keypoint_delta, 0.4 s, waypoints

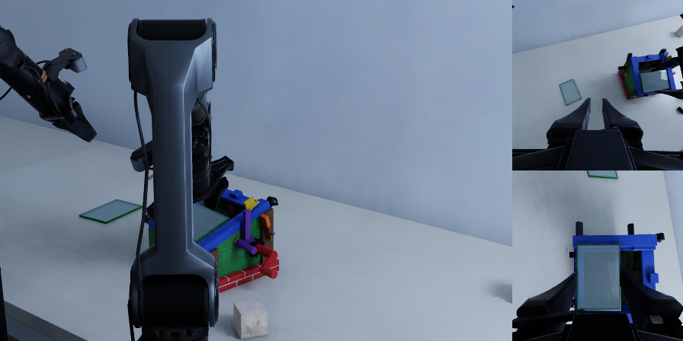R -104 476 1237, -3 88 48, 72 -32 62, 72. L -298 369 1373, 58 74 33, 50 0 -87, 22. Camera 577, 0 31 95, 100 0 0

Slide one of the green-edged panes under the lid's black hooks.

R502499497529488523471515472 L500500500503500496499500504
